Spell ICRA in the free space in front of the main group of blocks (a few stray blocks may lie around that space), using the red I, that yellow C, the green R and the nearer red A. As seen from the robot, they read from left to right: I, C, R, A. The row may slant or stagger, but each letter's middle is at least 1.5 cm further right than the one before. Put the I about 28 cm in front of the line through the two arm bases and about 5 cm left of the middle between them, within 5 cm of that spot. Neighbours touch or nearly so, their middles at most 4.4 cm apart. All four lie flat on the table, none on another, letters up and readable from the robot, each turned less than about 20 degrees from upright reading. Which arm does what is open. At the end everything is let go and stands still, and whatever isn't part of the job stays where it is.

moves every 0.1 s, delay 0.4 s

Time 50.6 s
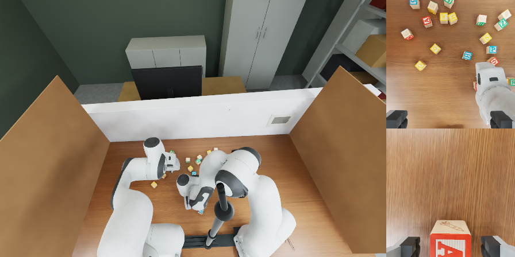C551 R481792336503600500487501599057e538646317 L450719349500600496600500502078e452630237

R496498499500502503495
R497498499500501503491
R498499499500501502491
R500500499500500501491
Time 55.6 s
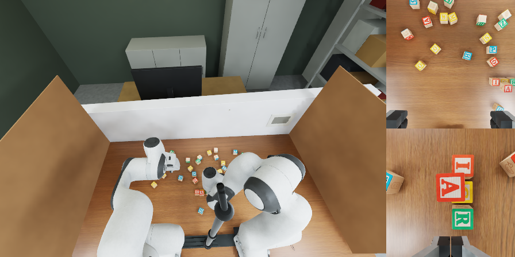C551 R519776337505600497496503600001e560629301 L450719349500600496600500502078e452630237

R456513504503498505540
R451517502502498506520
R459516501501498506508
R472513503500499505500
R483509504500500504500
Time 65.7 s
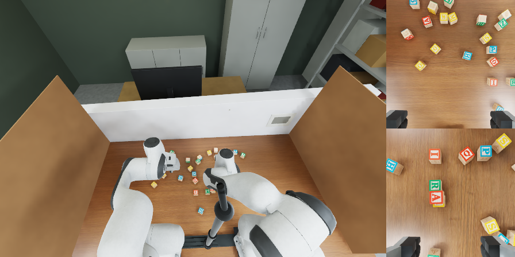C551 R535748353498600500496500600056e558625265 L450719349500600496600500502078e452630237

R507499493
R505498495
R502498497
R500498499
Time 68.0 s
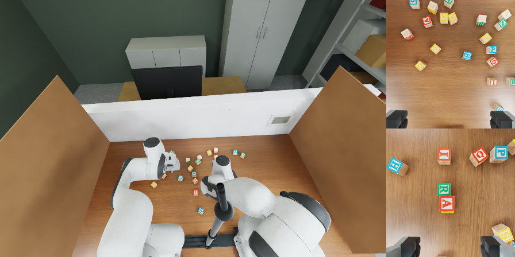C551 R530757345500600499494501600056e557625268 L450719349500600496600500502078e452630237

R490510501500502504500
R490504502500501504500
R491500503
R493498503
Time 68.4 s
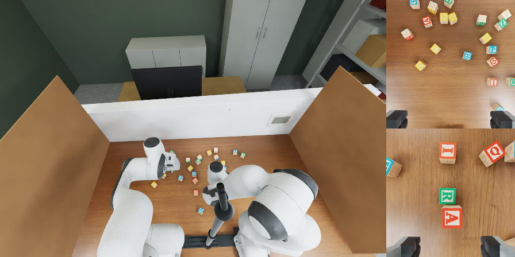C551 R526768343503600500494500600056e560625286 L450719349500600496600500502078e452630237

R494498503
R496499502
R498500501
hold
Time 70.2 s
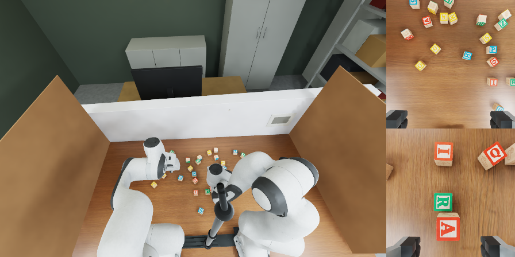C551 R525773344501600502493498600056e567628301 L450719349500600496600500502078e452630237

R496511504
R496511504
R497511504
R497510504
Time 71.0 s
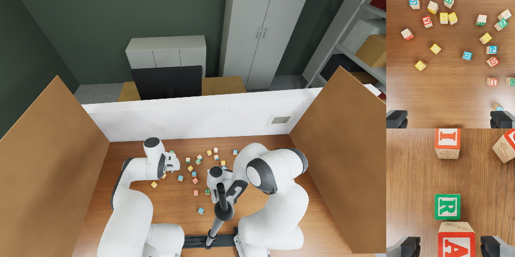C551 R524783342499600499494501600056e568634315 L450719349500600496600500502078e452630237

R498501505
R498500505501500499495
R498500505501500499495
R498500504501500499491
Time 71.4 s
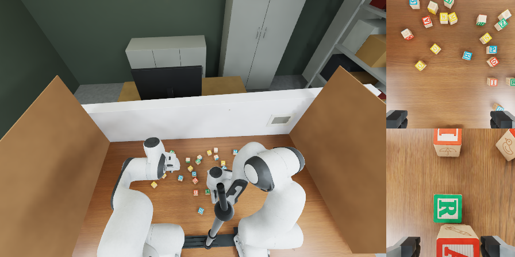C551 R524784342499600499494501600056e567636317 L450719349500600496600500502078e452630237

R499500502501500499491
R500501501501500500491
R501500500500500500491
R501500500500500500491
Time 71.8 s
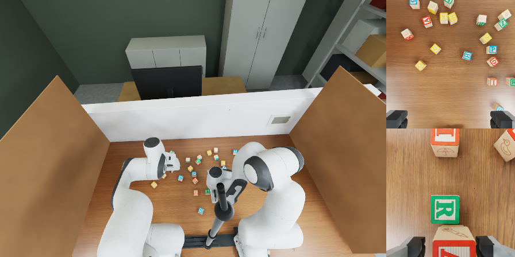C551 R524784343499600499494501600049e567636317 L450719349500600496600500502078e452630237

R500500500500500500491
R500500500500500500495
R500500500500500500495
R500500500500500500495
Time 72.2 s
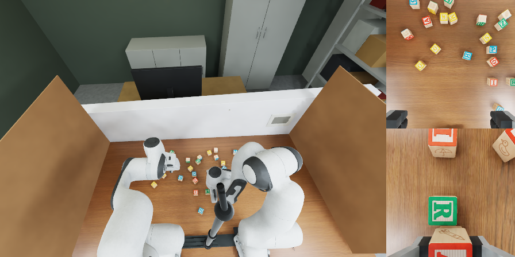C551 R523784344500600500494500600030e566636317 L450719349500600496600500502078e452630237

R500500500500500500506
hold
hold
R501494500
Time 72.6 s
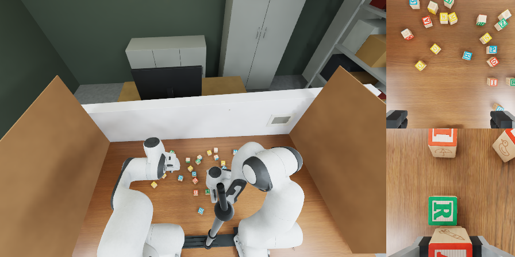C551 R523784344500600500494500600030e566636317 L450719349500600496600500502078e452630237

R502489500
R506484500
R511481500
R519482498
R525484497
R531488495500499497500
R535491495500499497500
R543496495500499497500
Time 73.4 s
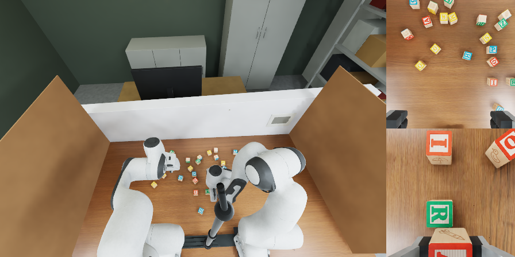C551 R523781345497600500495500600030e569634315 L450719349500600496600500502078e452630237

R547500495
R538501495
R528509495
R518514495
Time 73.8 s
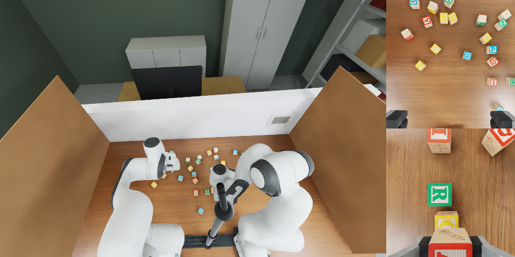C551 R529779345498600499496500600030e571632311 L450719349500600496600500502078e452630237

R510517495
R502519496500501500500
R498519499
R496517501e496516524
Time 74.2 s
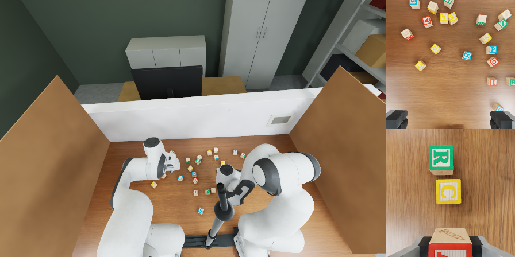C551 R541781345500600500495500600030e573633312 L450719349500600496600500502078e452630237

R496515502e498514521
R496513503
R498513503
R498512502
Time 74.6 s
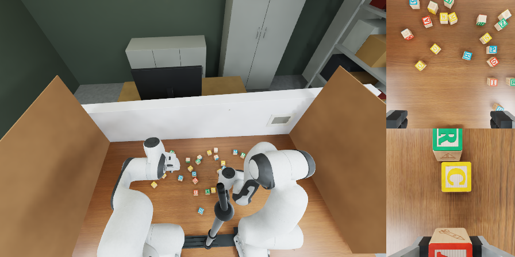C551 R542786343501600500495500600030e573636317 L450719349500600496600500502078e452630237

R497511502
R496507502
R496504502
R496501502
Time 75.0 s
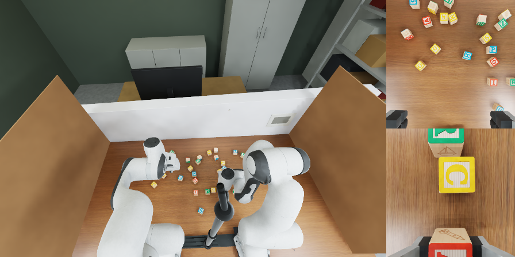C551 R543790343501600500496500600030e572639321 L450719349500600496600500502078e452630237

R496500501
R497499501
R497499501
R498500501
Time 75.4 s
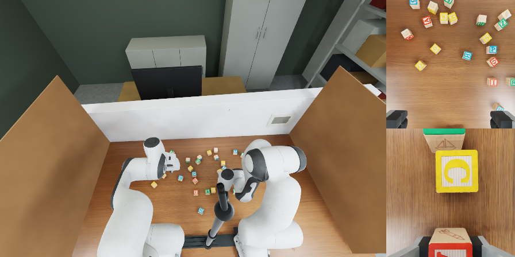C551 R542792343501600500496500600030e572641324 L450719349500600496600500502078e452630237

hold
hold
hold
hold
R500500500500500500529
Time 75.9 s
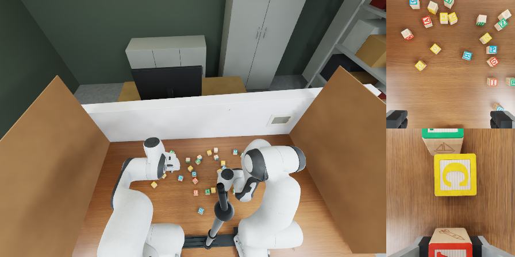C551 R542792344500600500496500600030e571641324 L450719349500600496600500502078e452630237

R500499500500500500529
R500497500500500500519
R500496500
R500492500
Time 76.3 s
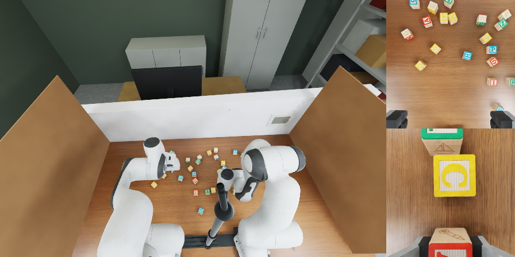C551 R542792344500600500496500600039e571641324 L450719349500600496600500502078e452630237

R500489500
R500478499
R501467498
R497452496
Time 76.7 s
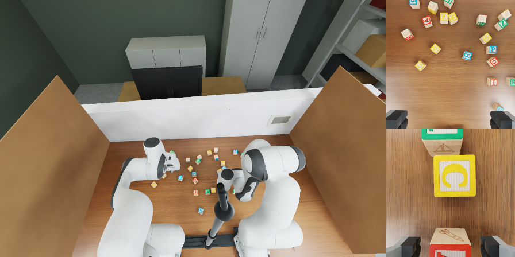C551 R542792344500600500496500600056e572640324 L450719349500600496600500502078e452630237

R495440494501498498500
R484451490501496496500e489462423
R475465487501495494500e483473443
R480484485500495492500
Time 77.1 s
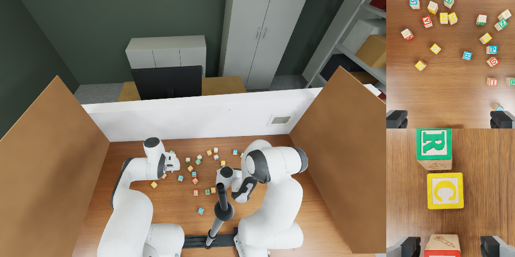C551 R537786346496600499498501600056e572637318 L450719349500600496600500502078e452630237

R487501487499496493500
R499507491498499494500
R505508495498500496500
R508506498498501496500
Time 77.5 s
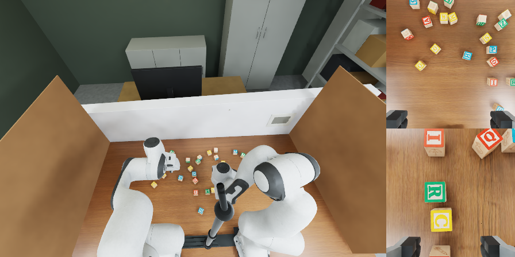C551 R528775347494600501496498600056e572630307 L450719349500600496600500502078e452630237

R509505498498500497500
R508504498498500497500
R507503497498500497500
R506503497498500497500
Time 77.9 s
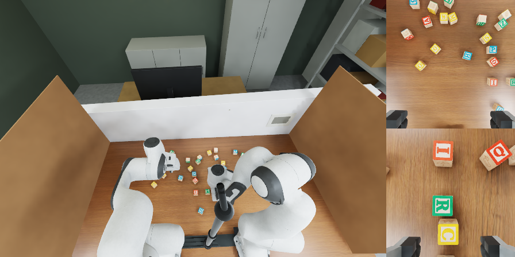C551 R524775344497600502494498600056e569630306 L450719349500600496600500502078e452630237

R504502498
R502501499
hold
hold
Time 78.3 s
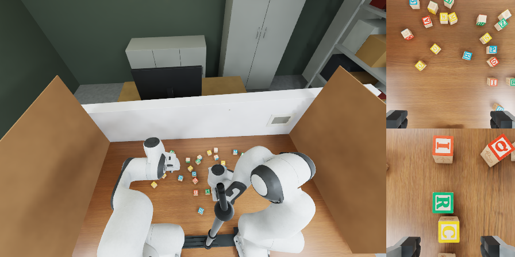C551 R525776344499600501494499600056e569630306 L450719349500600496600500502078e452630237

hold
R500512500
R501521500
R500523500
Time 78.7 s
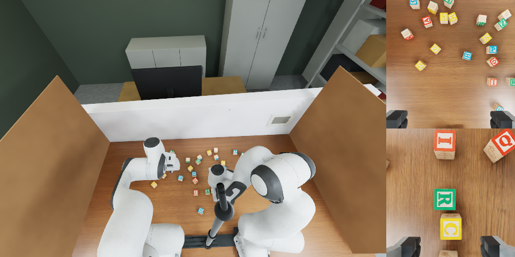C551 R526777344500600500494500600056e569631308 L450719349500600496600500502078e452630237

R496525499
R494523499
R493521500
R493516500500501503500
R493513500500501503500
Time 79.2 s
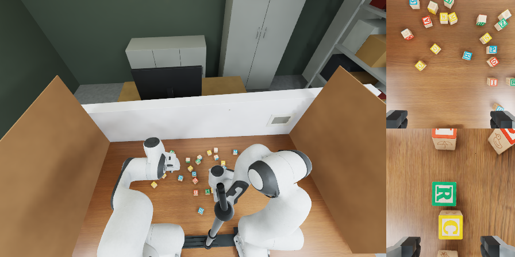C551 R528782344502600500493500600056e568633313 L450719349500600496600500502078e452630237

R493511500501501503500
R493510500501501503500
R493509500501500503500
R493508500500500503500
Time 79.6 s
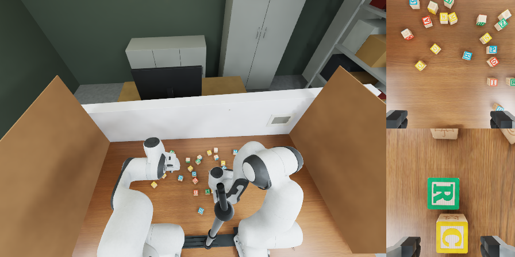C551 R528787344502600499494501600056e567637319 L450719349500600496600500502078e452630237

R493508500500500504500
R493505500500501504500
R493503499501501504500
R493500499501501503500
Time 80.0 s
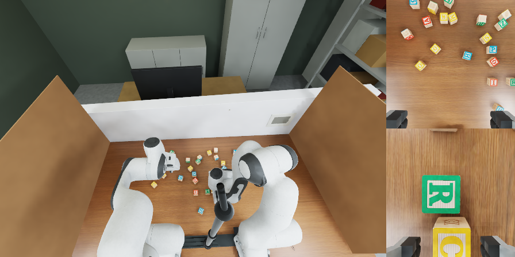C551 R528790344503600500494501600056e565640322 L450719349500600496600500502078e452630237

R493499499501500503500
R493498499500500503495
R494498499500500503495
R496498499500501503491
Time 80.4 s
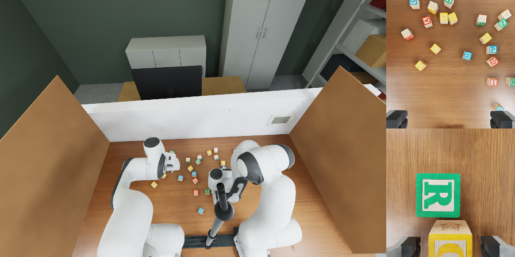C551 R528792344503600499494501600056e564641324 L450719349500600496600500502078e452630237

R497499499500501502491
R499499499500500501491
R500499499500500500491
R500500499500500500491
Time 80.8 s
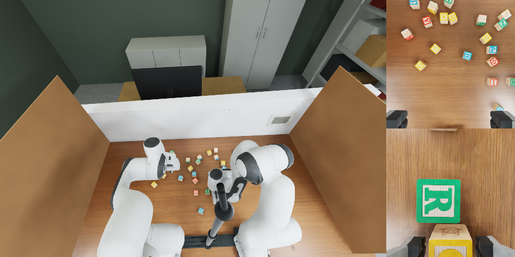C551 R526792344501600500494500600049e563642324 L450719349500600496600500502078e452630237

R500500499500500500491
R501500499500500500495
R501500500500500500495
R501500500500500500495
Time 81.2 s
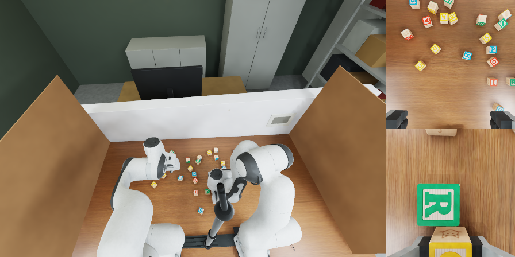C551 R526792344500600500494500600029e563642324 L450719349500600496600500502078e452630237

R501500500500500500506
hold
hold
R501495499
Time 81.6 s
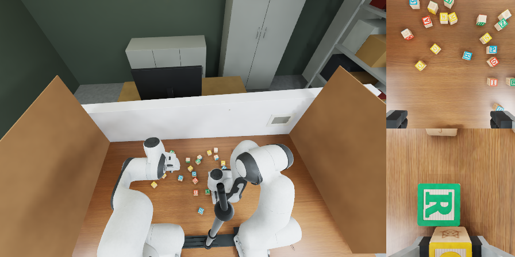C551 R526792344500600500494500600029e563641324 L450719349500600496600500502078e452630237

R502490499
R503484498
R504479498
R506475498
R509473498
R512470497501499497500
R514468496501498497500
R502463494501498496500
R492460492501499496500
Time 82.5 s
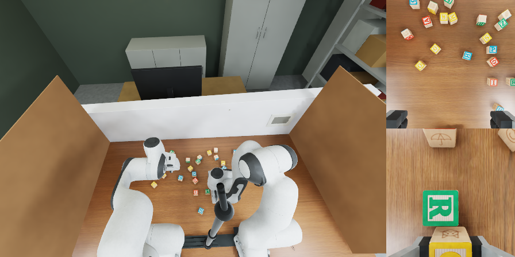C551 R525788344497600499496501600029e566638320 L450719349500600496600500502078e452630237

R479469490501498495500
R474481490501498494500
R475492491501498494500
R480498494499500495500
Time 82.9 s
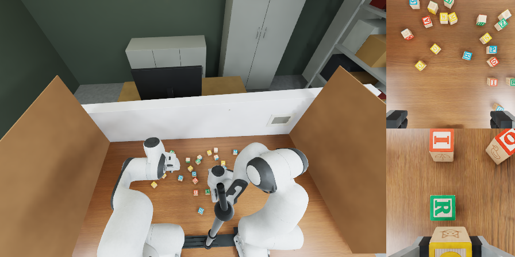C551 R522779344495600499497501600029e568633312 L450719349500600496600500502078e452630237

R484506497499501496500
R488513499498501497500
R491517499498501497500
R493518500497501497500
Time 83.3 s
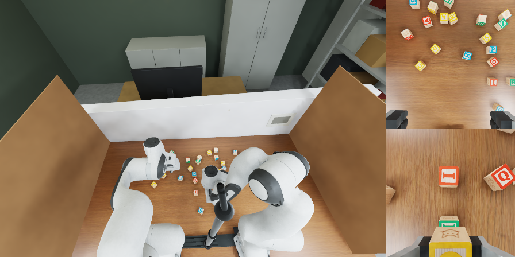C551 R513774341497600501495498600029e565630306 L450719349500600496600500502078e452630237

R493517500498500498500
R494514501
R494512501
R494511501
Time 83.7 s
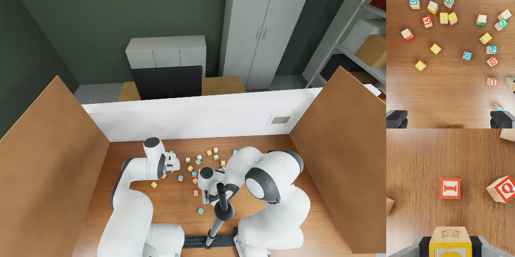C551 R509776340498600501495498600030e563632309 L450719349500600496600500502078e452630237

R493510501
R494508501
R496506502
R498504502
